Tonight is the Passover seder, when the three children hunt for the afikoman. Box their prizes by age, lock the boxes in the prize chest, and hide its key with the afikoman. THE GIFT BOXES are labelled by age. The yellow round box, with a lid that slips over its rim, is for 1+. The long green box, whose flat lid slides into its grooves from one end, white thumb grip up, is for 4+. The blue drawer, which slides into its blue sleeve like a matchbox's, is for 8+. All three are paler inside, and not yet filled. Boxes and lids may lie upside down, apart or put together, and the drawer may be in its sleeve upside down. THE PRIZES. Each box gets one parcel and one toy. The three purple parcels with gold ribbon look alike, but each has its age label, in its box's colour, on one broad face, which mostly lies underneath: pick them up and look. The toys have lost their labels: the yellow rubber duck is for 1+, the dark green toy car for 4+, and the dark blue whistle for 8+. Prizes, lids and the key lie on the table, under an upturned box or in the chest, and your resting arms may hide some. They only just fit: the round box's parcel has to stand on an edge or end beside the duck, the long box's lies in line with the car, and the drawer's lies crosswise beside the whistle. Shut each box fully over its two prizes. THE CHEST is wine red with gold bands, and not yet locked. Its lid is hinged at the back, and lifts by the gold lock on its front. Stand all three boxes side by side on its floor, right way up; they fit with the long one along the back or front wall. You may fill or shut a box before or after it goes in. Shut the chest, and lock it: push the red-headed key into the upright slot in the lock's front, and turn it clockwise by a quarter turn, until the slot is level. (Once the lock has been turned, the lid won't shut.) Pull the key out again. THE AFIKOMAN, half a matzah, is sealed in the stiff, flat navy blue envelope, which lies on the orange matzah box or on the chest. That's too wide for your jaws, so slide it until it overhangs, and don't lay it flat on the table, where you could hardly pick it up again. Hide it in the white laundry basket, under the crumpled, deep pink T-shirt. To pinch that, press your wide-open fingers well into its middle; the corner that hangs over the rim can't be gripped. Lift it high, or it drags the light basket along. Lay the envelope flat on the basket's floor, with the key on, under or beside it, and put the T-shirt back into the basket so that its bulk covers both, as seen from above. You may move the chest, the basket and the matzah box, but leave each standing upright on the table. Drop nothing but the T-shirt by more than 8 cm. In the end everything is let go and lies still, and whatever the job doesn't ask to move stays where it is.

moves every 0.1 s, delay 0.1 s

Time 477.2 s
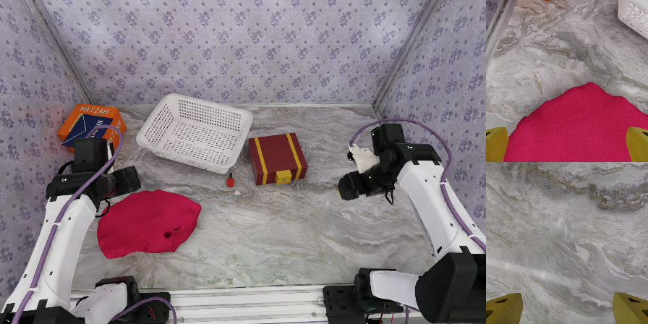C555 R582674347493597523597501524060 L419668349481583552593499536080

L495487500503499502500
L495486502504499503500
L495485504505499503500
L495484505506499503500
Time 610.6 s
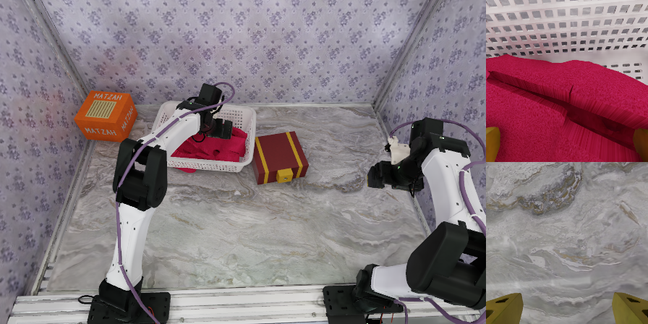C555 R604673352501597523599501490060 L479692417507585552599500486090

L503508482492503501500
L503508484492502500500
L503508487493502500500
L503507490495502499500
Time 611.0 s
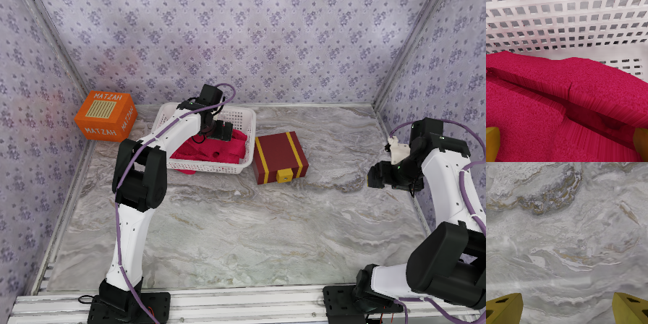C555 R604673352501597523599501490060 L479692414506587550599501485090

L503507493496502499500
L503507494496502499500
L503507495496501499500
L503507495497501499500
L502506495497501499500
L502507495497501499500
L502507495497501499500
L502507495497501499500
L502506495497501499500
L502506495497501499500
L502507495497501499500
L502506496497501499500
L501494493497501499500
L500481490496501499500
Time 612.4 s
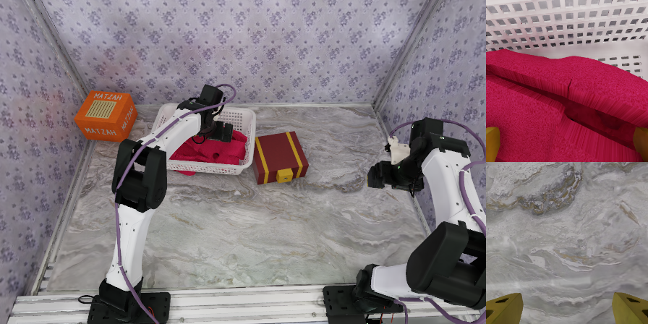C555 R604673352501597523599501490060 L479692413506587548599501485090

L499462490498501499500
L499444494502501498500
L500426504508500496500
L499409514514499495500
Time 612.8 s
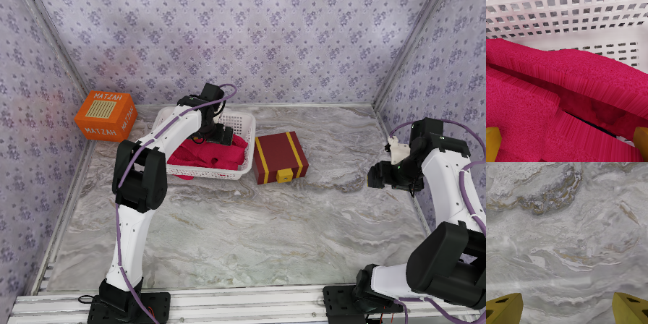C555 R604673352501597523599501490060 L480690406506593537598500482090

L499403525520498494500
L498406532524497493500
L495429531522496495500
L494448529520496496500
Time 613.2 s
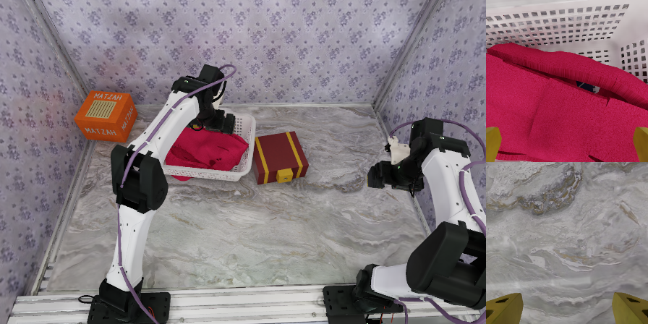C555 R604673352501597523599501490060 L482673404510592538598497481090

L493460529518496497500
L494461531519496497500
L494460532520496497500
L495459533520496496500
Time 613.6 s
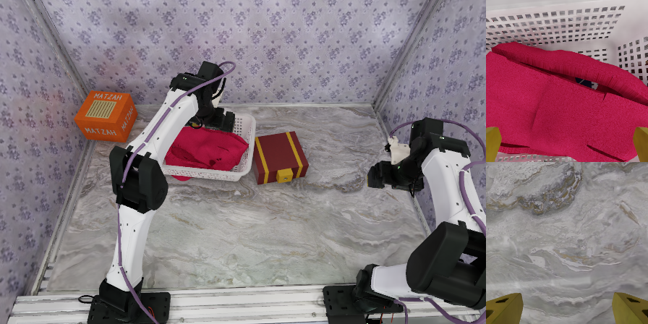C555 R604673352501597523599501490060 L481671404510592537598497481090

L496460532520496496500
L497462531519497496500
L498468527517497497500
L498476524514497498500
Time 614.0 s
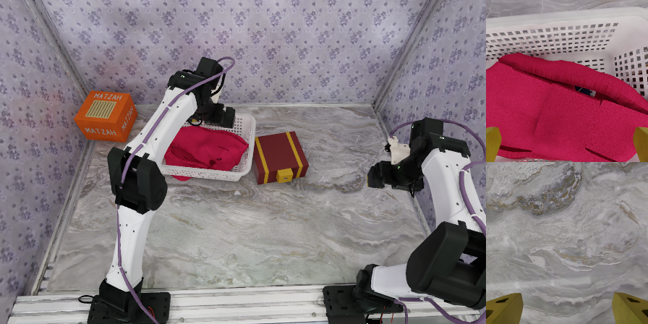C555 R604673352501597523599501490060 L482666406511589544598497481090

L498485519510498498500
L500493514507499498500
L502497509504500499500
L503500505
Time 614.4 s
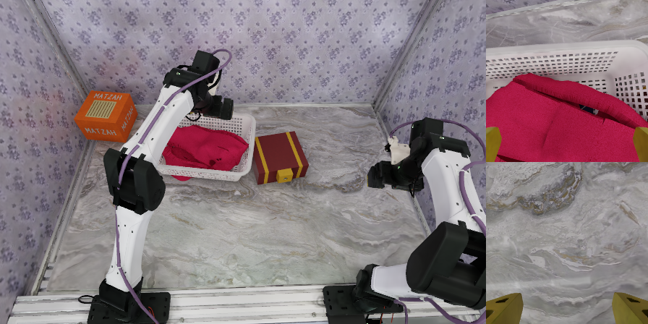C555 R604673352501597523599501490060 L480661411511585552599498483090

L502502501
L502503500
L502503499
L502503499
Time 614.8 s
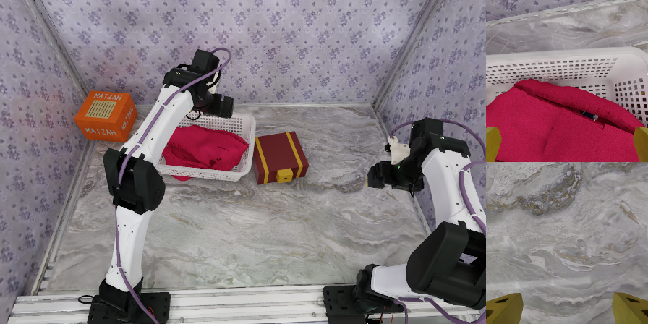C555 R604673352501597523600501490060 L481661412511584554599498483090

L502503499
L501503499
L501503499
L501503499
L501503499
L501503499
L497499488498499500500
L493494478496498501500
L488487463494497501500
L485476454494495501500
L483473445493495502500
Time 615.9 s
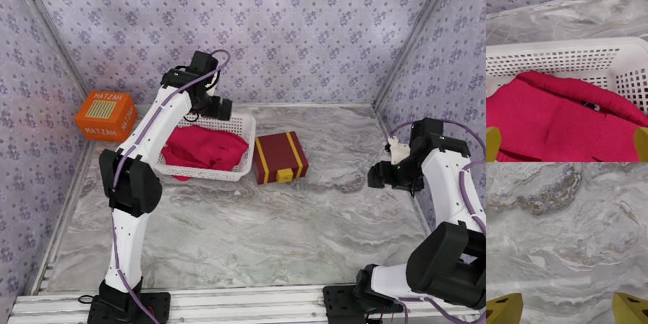C555 R604673352501597523600501490060 L479661409510585552599498483090

L483475442492494502500
L484481441491494503500
L484486442489494504500
L486490451491495503500
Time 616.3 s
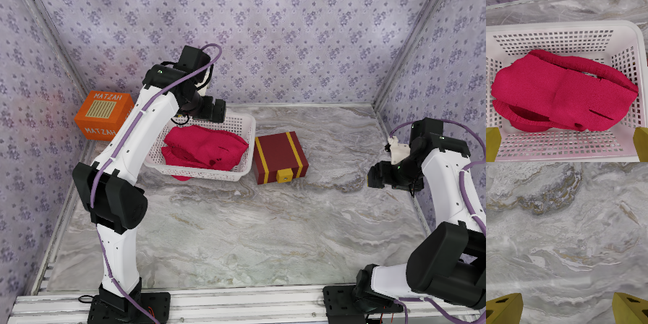C555 R604673352501597523600501490060 L475648393509586551599498486090

L489493459492495502500
L491500471493496502500
L494505480494496502500
L495509485494497502500
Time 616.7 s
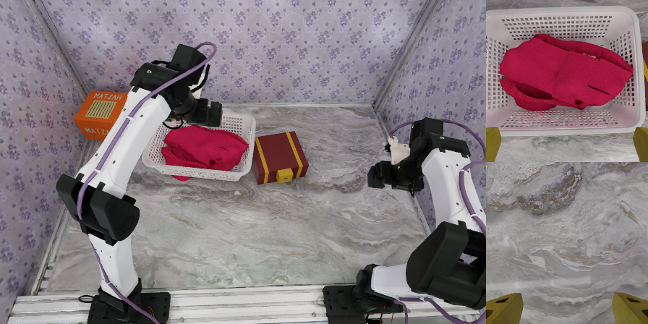C555 R604673352501597523600501490060 L473642385508587549599498487090

L496509487494497502500
L496508487495497502500
L496507488495497502500
L497506489496498502500
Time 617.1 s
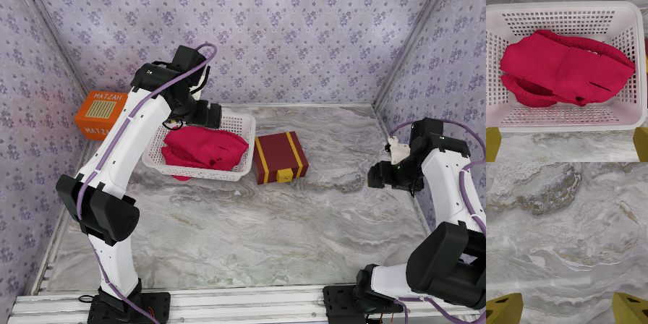C555 R604673352501597523600501490060 L473644384507588547599499488090

L497502493497498501500
L498500496
L499499498
hold
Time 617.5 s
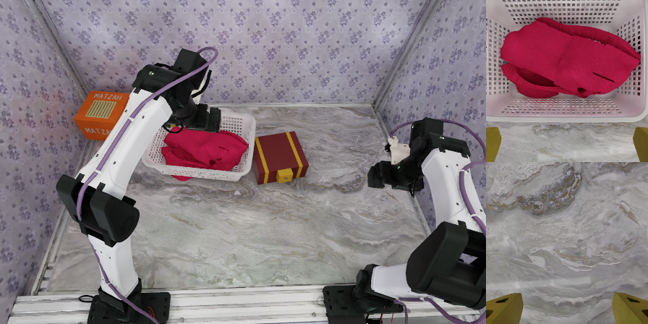C555 R604673352501597523600501490060 L472645381505590544600500490090

L501498501
L501498502
L501498502
L501498502
L501498501
L501498502
L501498502
L501498502
L501498501
hold
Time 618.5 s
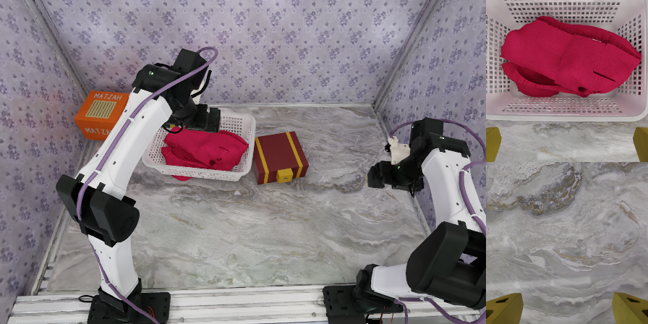C555 R604673352501597523600501490060 L472645381504590544600500491090

hold
hold
L499506514502505499490
L497514527504509499490
L491526540504512499495
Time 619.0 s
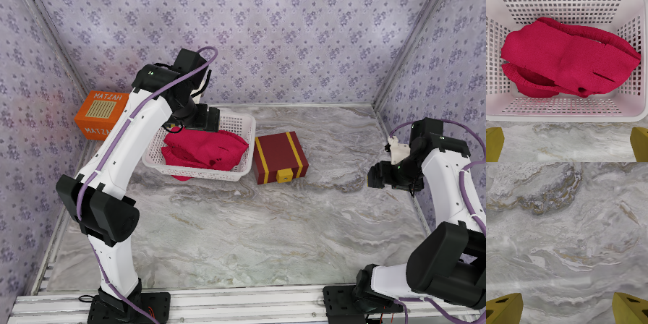C555 R604673352501597523600501490060 L472645381505590544600500490086

L486539548502513500500
L484548552500514500500
L487557553498515501500
L488565552496516501500
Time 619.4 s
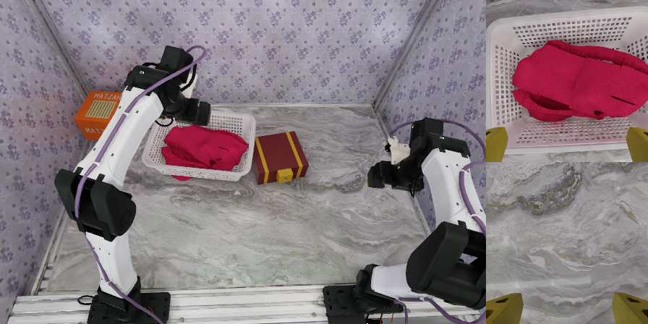C555 R604673352501597523600501490060 L466649393507586550598502482081

L488566550495516501500
L487562547495514500500
L487557545496513499500
L492548533496510498500
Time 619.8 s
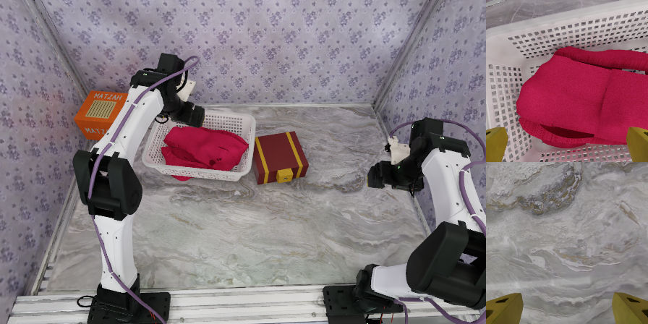C555 R604673352501597523600501490060 L459666406509589544596504473081

L496544521495507498500
L500543512493505498500
L502544509492504498500
L502544509492504498500
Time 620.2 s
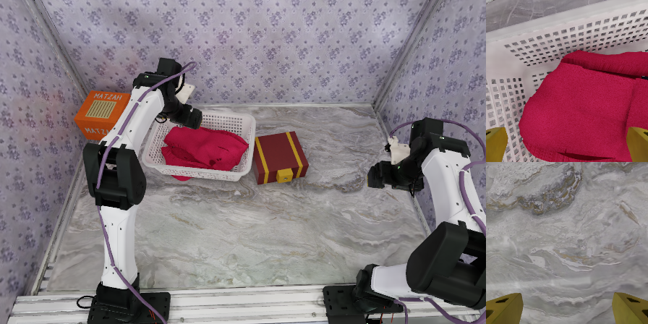C555 R604673352501597523600501490060 L457674412510591541595504469081

L501545507492503498500
L501541505494503497500
L501538504496503497500
L501538503496503497500
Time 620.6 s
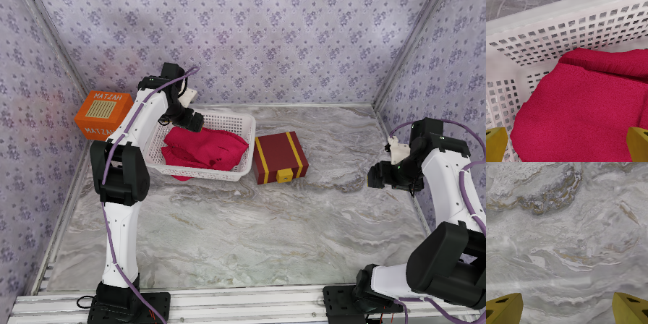C555 R604673352501597523600501490060 L457680413509592539595504468081

L500540500495503497500
L500537499496502497500
L500537498496501497500
L499534496496499497500
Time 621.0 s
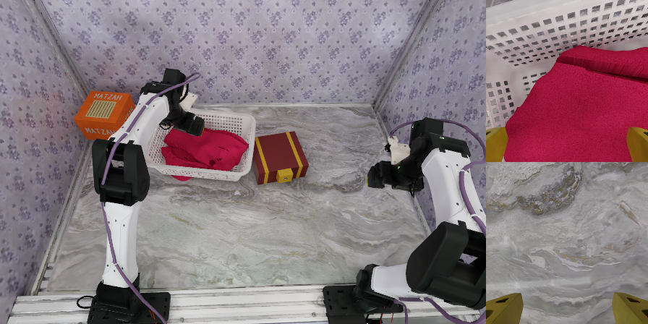C555 R604673352501597523600501490060 L457685413509592538595504468081

L499528495498497496500
L498523493498495496500
L498519489498493496500
L497517484496491496500
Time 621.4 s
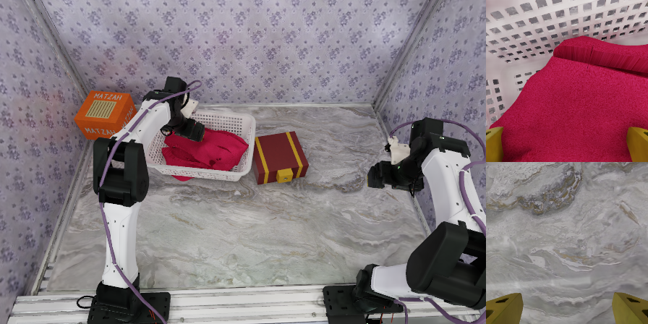C555 R604673352501597523600501490060 L457691413509592538595504469081

L495518480495489497500
L494519477493488497500
L495519476492488498500
L497520474492490498500
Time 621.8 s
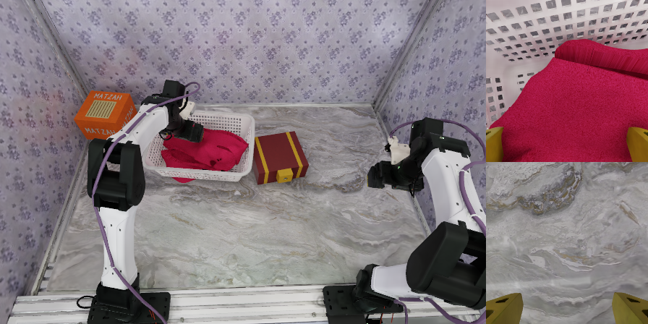C555 R604673352501597523600501490060 L456691411508591542597502478081

L498521472491491499500
L499520475491494499500
L501520479491496499500
L501520482492497499500
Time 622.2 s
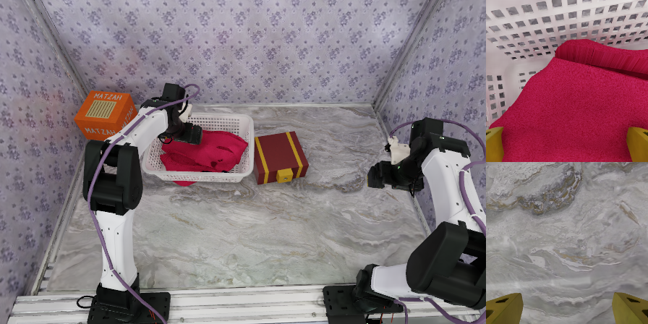C555 R604673352501597523600501490060 L455691408505591542599502484081

L501520482492498499500
L501520482491498499500
L501520482491499499500
L501519483492499499500
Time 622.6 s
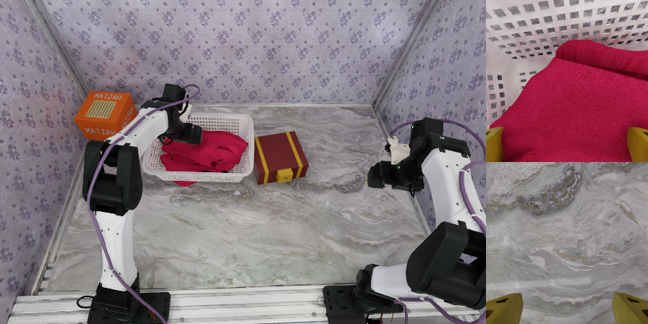C555 R604673352501597523600501490060 L455691408505590543599502486081

L501518484492500499500
L501517486492500500500
L501516488492501500500
L501516488493501500500
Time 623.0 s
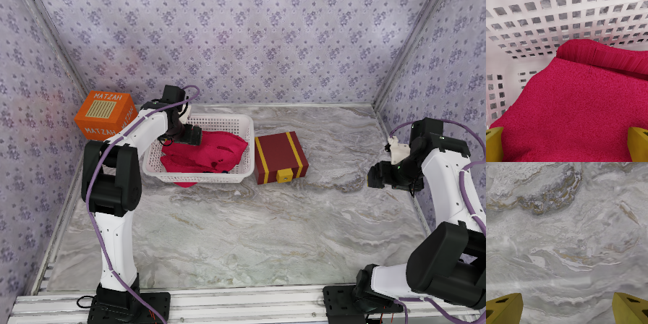C555 R604673352501597523600501490060 L455692407504590542599501487081

L501516488493501500500
L501515489493501500500
L501515489493501500500
L501515489493501500500
L501515489493501500500
L501515489493501500500
L501515489493501500500
L501515489493501500500
L501515489493501500500
L501515489493501500500
L500503484491501501500
L499491479488501501500
L499474479488501501500
L499458485492501501500
L501444495499501500500
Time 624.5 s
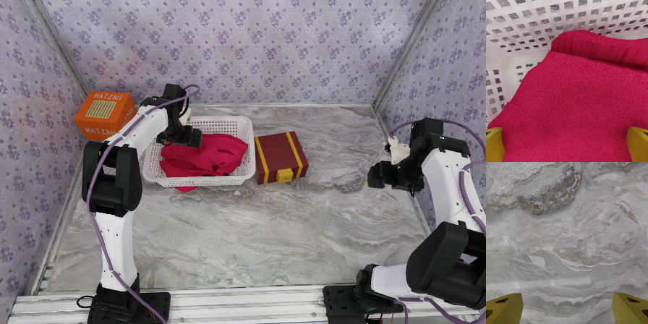C555 R604673352501597523600501490060 L455689401503595531599501488081

L504436503506499499500
L511433498510498498500
L517430491514497498500
L520425482516497498500
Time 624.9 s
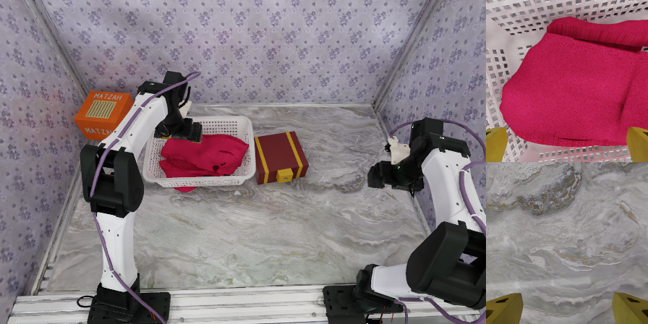C555 R604673352501597523600501490060 L458679395503597525599500489081

L521415479519497498500
L518414478520496499500
L515420478519495500500
L513429488519496499500
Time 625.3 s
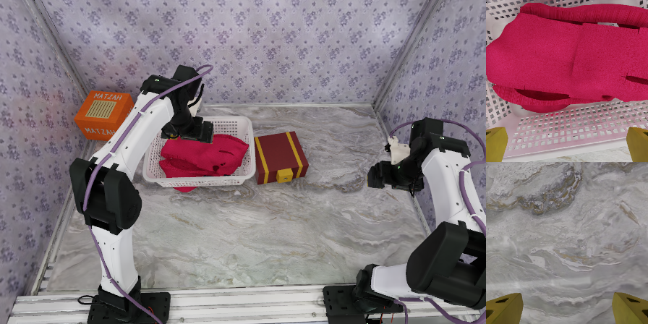C555 R604673352501597523600501490060 L468663383505596528599498488081

L511433496521497498500
L503444506520497497500
L497453513519497497500
L494459518518497498500
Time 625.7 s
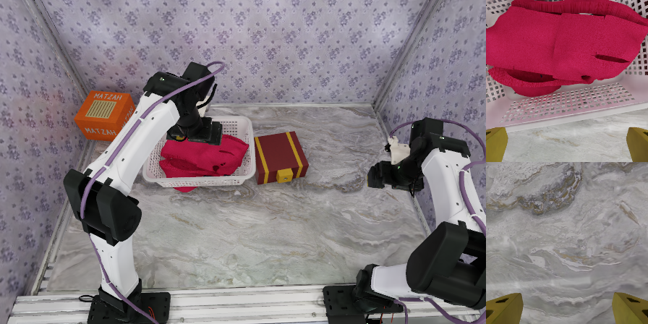C555 R604673352501597523600501490060 L474654375505595531599499488081

L494461520518498498500
L495461521518498497500
L495461521518498497500
L496464519516499497500
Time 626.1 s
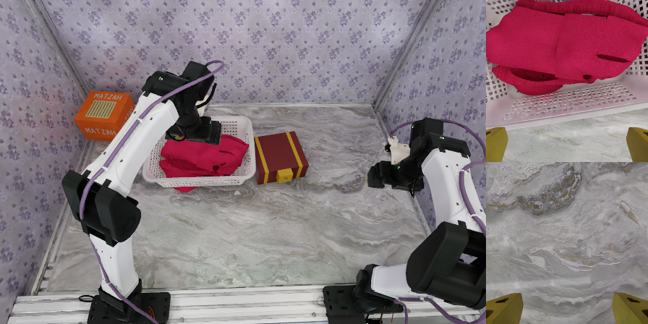C555 R604673352501597523600501490060 L474653375504595532599500489081

L498472516513499497500
L500484514509500498500
L501496511505500499500
L501502508
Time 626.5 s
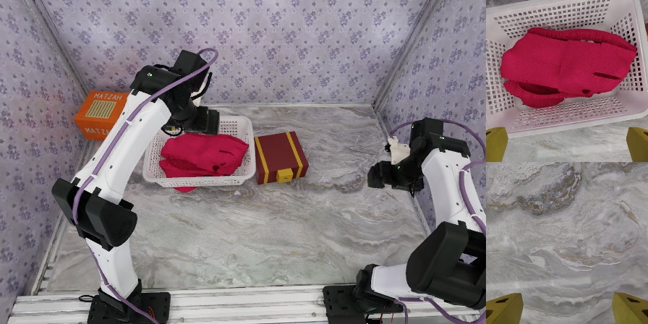C555 R604673352501597523600501490060 L473644378505590544599499490081

L500503506
L500505503
L500506500
L501506499
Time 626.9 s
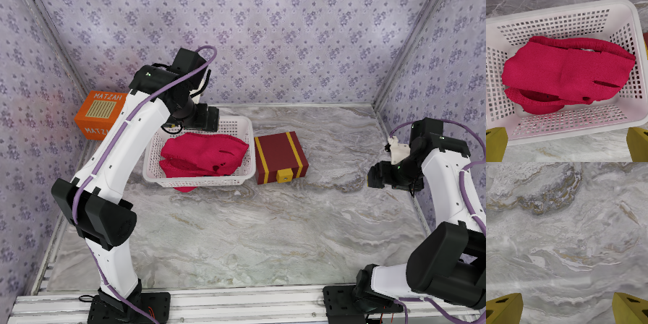C555 R604673352501597523600501490060 L473643380506588547600499490081

L501506499
L501506499
L501506499
L501506499
L501505499
L501503499
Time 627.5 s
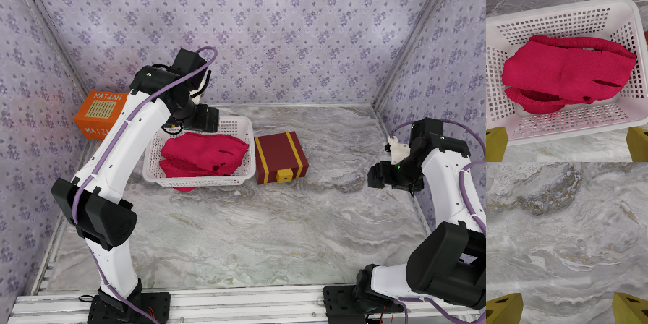C555 R604673352501597523600501490060 L473643380505589546599499490081

L501502500
L501502500
L501502500
L501502500
L501502500
L501502500
L501502500
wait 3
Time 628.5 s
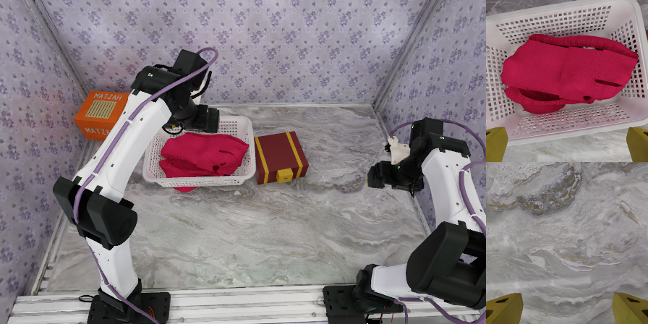C555 R604673352501597523600501490060 L473644380505589545599500490081

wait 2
L492504492500501499500
L484510486500503499500
L466520470498503499500
L453514460500503498500
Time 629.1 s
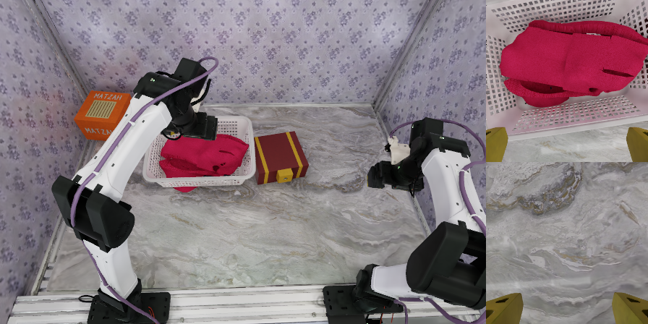C555 R604673352501597523600501490060 L470652377503592539599502489081

L446511453501504497500
L447513452502505497500
L448520452500506498500
L449527452498507498500
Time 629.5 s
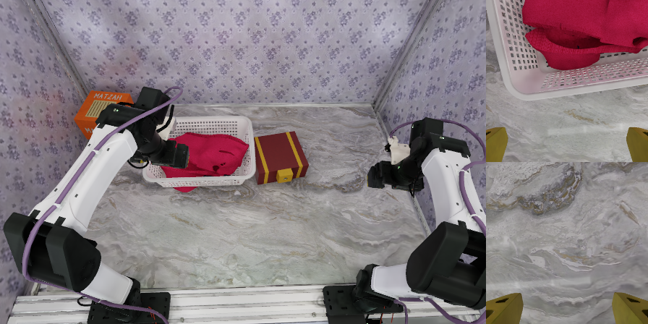C555 R604673352501597523600501490060 L453659362502594533599502490081

L450527454498506499500
L451527455499506499500
L462520465500504499500
L472514473501502499500
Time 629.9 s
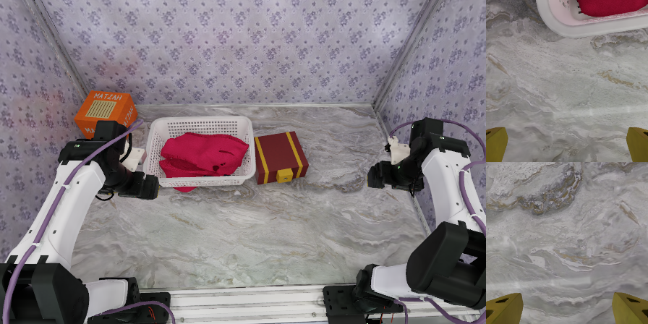C555 R604673352501597523600501490060 L431672342501597524600501491081

L489506487503503498500
L498501494504503498500
L503497499504503498500
L504497500504502498500
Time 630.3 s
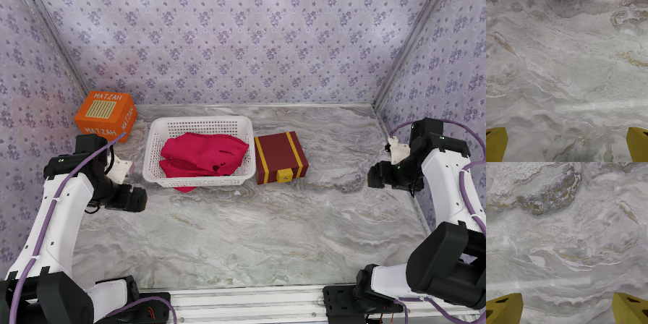C555 R604673352501597523600501490060 L426675337501598522600501491081

L503497500504501498500
L503497500504501498500
L502497499504501499500
L502498499
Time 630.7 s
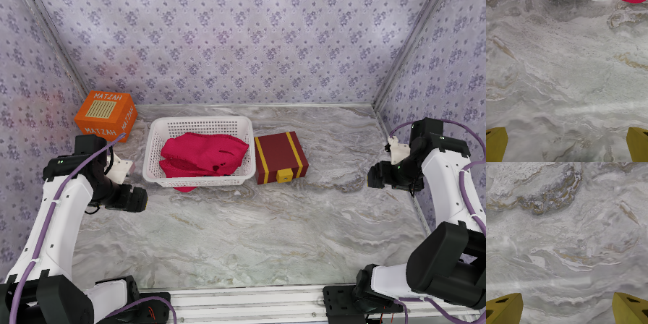C555 R604673352501597523600501490060 L426675337503597524599500489081

hold
hold
hold
hold
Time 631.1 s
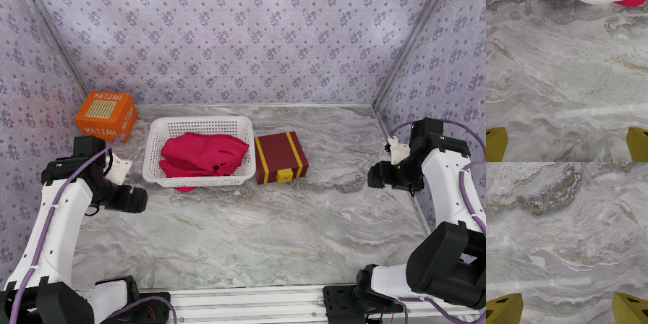C555 R604673352501597523600501490060 L427674337503597526599500489081

hold
hold
hold
hold
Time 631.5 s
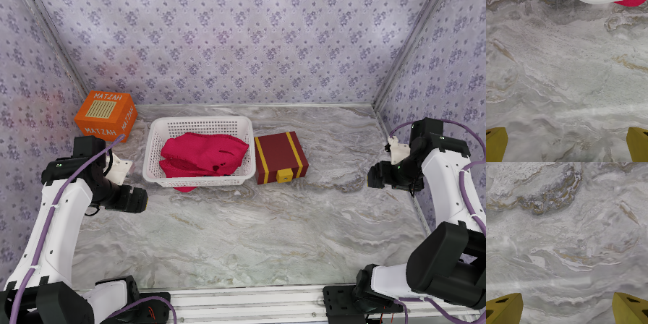C555 R604673352501597523600501490060 L427674337503597526599500489081

hold
hold
hold
hold
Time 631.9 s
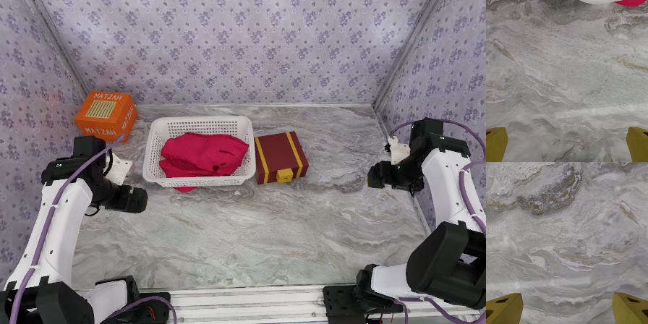C555 R604673352501597523600501490060 L427674337503597526599500489081

hold
hold
